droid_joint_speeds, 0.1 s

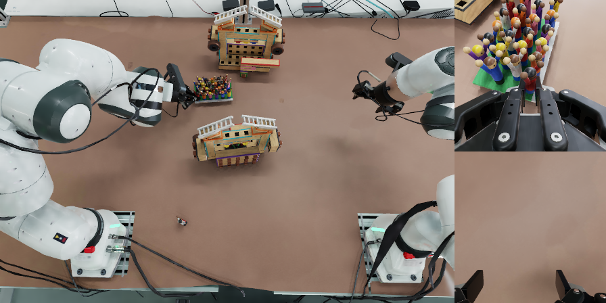R joints -92 66 109 -152 -75 112 95, 419 -410 202, 25 5 -97, -49 -86 -17, 88. L joints -23 28 -1 -124 -106 149 140, 530 199 50, 25 -68 -69, -93 -38 3, 14. Camera -49 58 1044, 33 1 -95, 1 -100 -1

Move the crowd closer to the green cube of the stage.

[0.00, 0.00, 0.00, 0.00, 0.00, 0.00, 0.00, 0.00, -0.21, 0.08, -0.08, 0.15, -0.42, 0.21, 0.08, 1.00]
